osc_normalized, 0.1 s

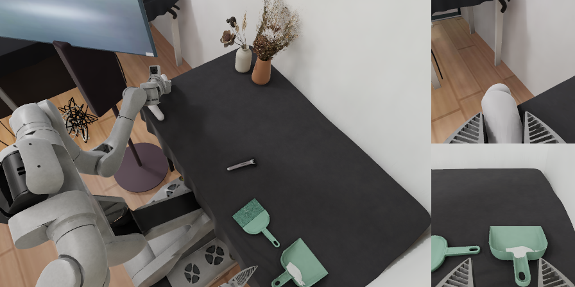R 330 -424 145, 85 0 -53, 0 -100 0, 68. L 506 555 24, 42 65 -64, 86 -50 5, 43. Camera 150 -450 1113, 29 44 -85, 83 -55 0

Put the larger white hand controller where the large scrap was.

[0.000, 0.000, 0.000, 0.000, 0.000, 0.000, -0.17, -0.001, 0.002, 0.037, 0.000, 0.000, 0.000, 1.00]
